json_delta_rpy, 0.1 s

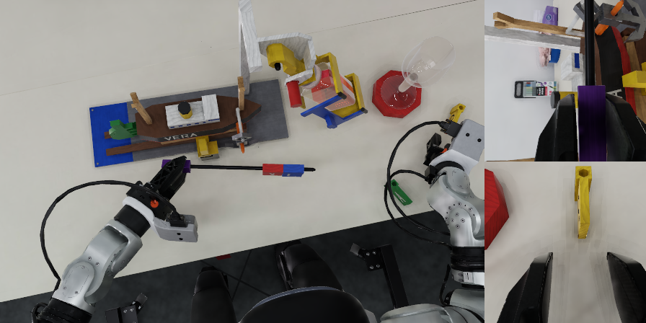R 262 -369 38, 61 -44 -66, -61 -80 -2, 34. L 288 107 150, 65 -71 -28, -36 4 -93, 15. Camera 142 39 844, 19 -4 -98, -19 -98 0

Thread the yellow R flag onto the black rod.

{"right": {"position": {"x": -0.1, "y": 0.7, "z": -0.5}, "grip": 0.43}, "left": {"grip": 0.00}}
